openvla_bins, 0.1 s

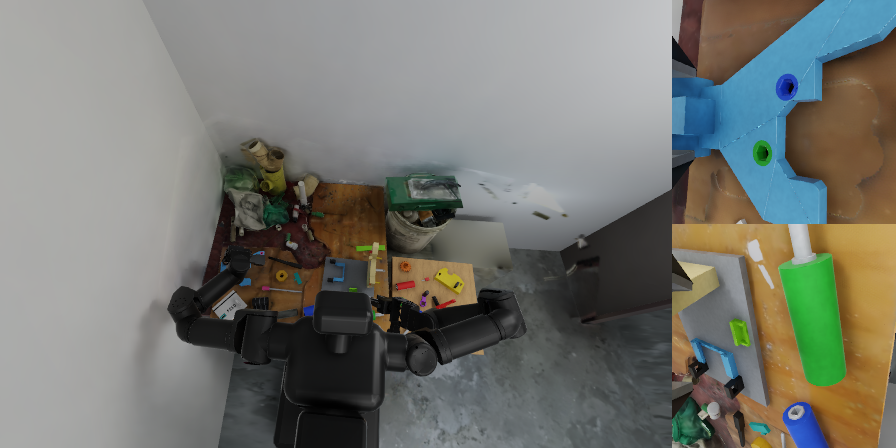R 158 325 1285, -54 -9 84, -83 -9 -55, 64. L -506 206 1400, -47 40 79, 6 91 -42, 52. Camera 1424, 2 -47 -88

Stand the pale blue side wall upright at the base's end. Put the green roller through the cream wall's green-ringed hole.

126 131 129 134 130 115 152 128 128 128 128 128 128 123
